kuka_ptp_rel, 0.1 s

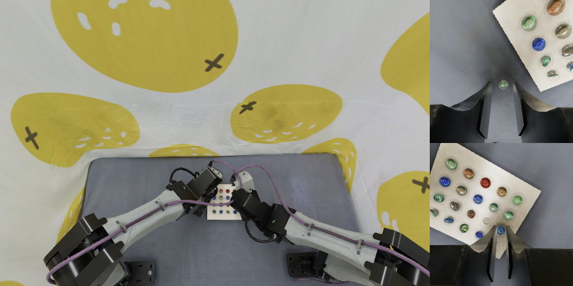R joints 56 84 35 -9 18 26, 197 -82 29, 53 25 -81, 42 -91 0, 12. L joints -50 99 55 -31 -4 -14, 201 77 20, 22 -15 -97, -57 -82 0, 30. Camera 66 26 851, 41 -3 -91, -5 -100 1

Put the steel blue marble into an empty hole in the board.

R: PTP_REL {A1 0.00, A2 0.06, A3 0.00, A4 0.00, A5 0.00, A6 0.00}
R: GRIP(27.5)
L: PTP_REL {A1 -0.10, A2 -0.11, A3 -0.15, A4 0.04, A5 0.08, A6 0.28}
L: GRIP(4.0)
